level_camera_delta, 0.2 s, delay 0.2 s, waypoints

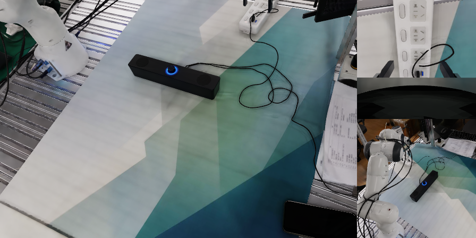R 152 707 869, 2 100 0, 83 -1 -55, 80. Camera 779, -15 84 52, 99 17 0

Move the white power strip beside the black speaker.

R499506510499498502501
